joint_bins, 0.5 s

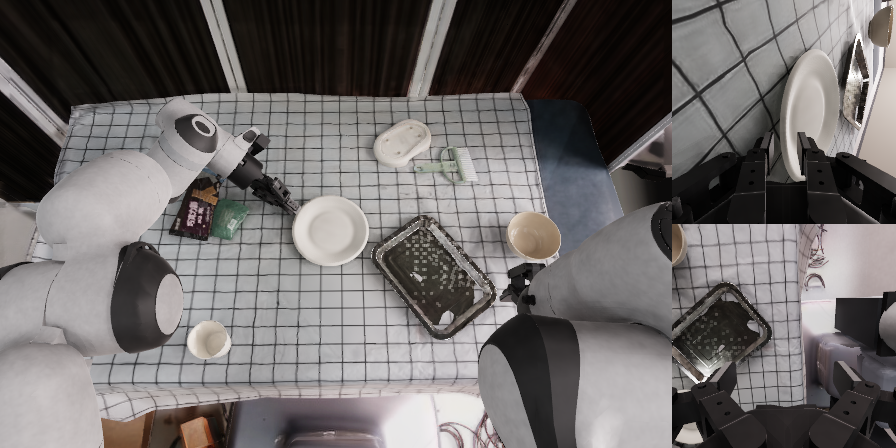R joints -1 -39 0 -154 -1 112 45, 329 -260 305, -3 -1 -100, -100 1 3, 85. L joints 4 62 -3 -69 -44 95 4, 638 107 34, -36 -74 -57, -26 -51 82, 22. Camera 236 -17 873, 40 1 -92, 4 -100 0

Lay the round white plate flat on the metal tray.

128 128 128 128 128 128 128 255 120 122 126 107 123 145 133 66
